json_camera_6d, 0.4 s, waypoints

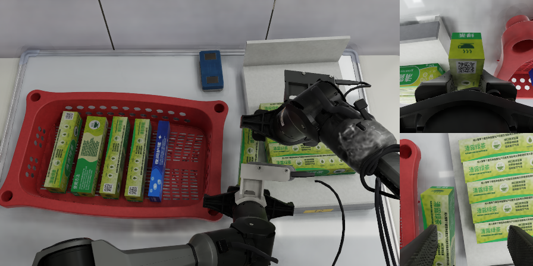R 150 -2 752, -3 15 99, 99 11 1, 65. L 93 117 794, 7 -19 98, -99 -9 5, 27. Camera 868, 0 -43 -90
{"right": {"position": [0.150, -0.002, 0.752], "rotation": [0.111, -0.982, 0.151, 0.994, 0.113, 0.010], "gripper": 0.065}, "left": {"position": [0.093, 0.117, 0.794], "rotation": [-0.079, 0.977, 0.200, -0.994, -0.091, 0.052], "gripper": 0.027}}

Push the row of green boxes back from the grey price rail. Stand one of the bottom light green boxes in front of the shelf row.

{"right": {"position": [0.126, 0.012, 0.756], "rotation": [0.104, -0.977, 0.184, 0.994, 0.096, -0.050], "gripper": 0.065}, "left": {"position": [0.097, 0.113, 0.784], "rotation": [-0.075, 0.973, 0.218, -0.993, -0.092, 0.070], "gripper": 0.010}}
